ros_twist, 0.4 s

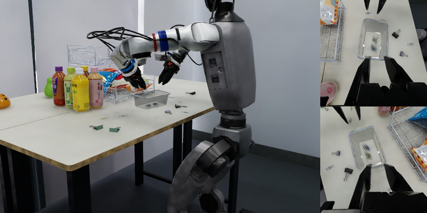R 309 -82 89, 26 54 -80, 90 -44 -1, 31. L 307 64 91, -4 -64 -77, -100 5 1, 31. Camera -522 1077 351, 57 -78 -25, -81 -59 0

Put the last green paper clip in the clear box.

right_twist: {linear: {x: 0.013, y: -0.098, z: -0.034}, angular: {x: -0.06, y: 0.05, z: -0.65}}
right_gripper: {position: 0.031}
left_twist: {linear: {x: -0.008, y: 0.100, z: -0.037}, angular: {x: 0.28, y: -0.03, z: -0.23}}
left_gripper: {position: 0.031}
